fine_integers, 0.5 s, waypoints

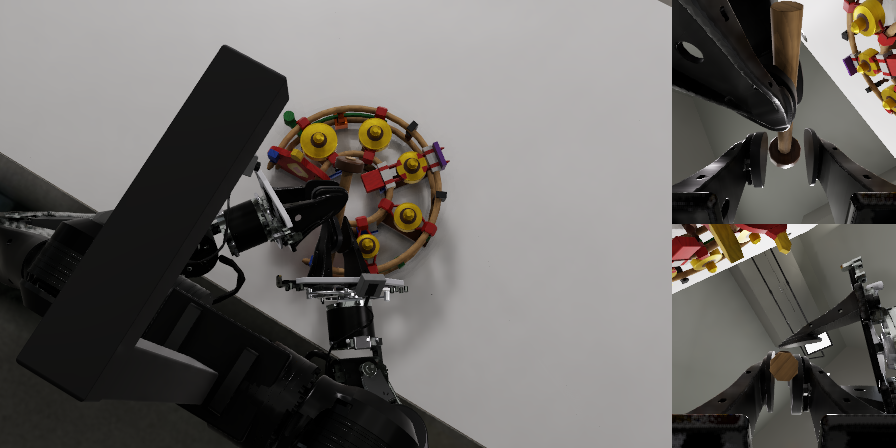R 217 4 210, 83 56 0, -50 73 47, 13. L 246 23 231, 82 -56 -8, 26 50 -83, 34. Camera 38 -107 1193, 18 11 -98, 53 -85 0
21712,360,20976,-879,16382,8475,1287,24570,2345,23073,-3398,17579,-11769,3375

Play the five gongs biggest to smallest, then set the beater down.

21705,368,20981,-854,16310,8411,0,21703,8077,23245,-1655,18503,-10723,3994
